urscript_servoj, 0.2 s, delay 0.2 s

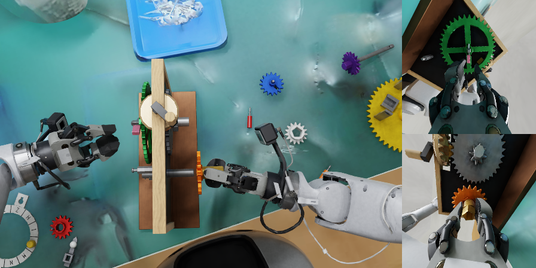R joints -71 -45 19 -86 15 -43 -4, 298 -30 124, 50 87 6, 20 -5 -98, 27. L joints 43 -53 -24 -52 -67 10 -70, 421 130 150, 6 -97 -22, 69 -12 72, 17. Camera 233 5 946, 17 -5 -98, -30 -96 0
servoj([-1.2451, -0.7797, 0.3330, -1.4978, 0.2636, -0.7548, -0.0751]) # right
rq_move(198) # right
servoj([0.7539, -0.9186, -0.4238, -0.9065, -1.1701, 0.1798, -1.2200]) # left
rq_move(218) # left

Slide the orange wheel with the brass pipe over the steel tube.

servoj([-1.2407, -0.7982, 0.3337, -1.4947, 0.2601, -0.7389, -0.0768]) # right
rq_move(255) # right
rq_move(219) # left
